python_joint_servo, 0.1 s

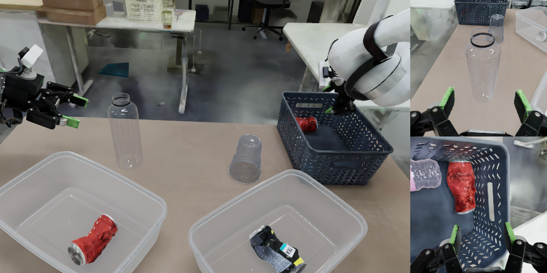R joints 29 7 -26 -127 41 167 -124, 674 -393 147, 59 14 -80, 80 0 59, 65. L joints -33 2 45 -130 -70 101 134, 515 288 170, 8 -91 -41, -100 -9 1, 83. Camera -83 20 573, 79 -5 -61, -1 -100 6
right.servo_j([0.499, 0.122, -0.453, -2.211, 0.718, 2.921, -2.161])
right.gripper.move(0.065)
left.servo_j([-0.574, 0.027, 0.785, -2.272, -1.223, 1.765, 2.340])
left.gripper.move(0.083)

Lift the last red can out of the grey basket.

right.servo_j([0.482, 0.144, -0.430, -2.205, 0.785, 2.932, -2.220])
right.gripper.move(0.064)
left.gripper.move(0.084)
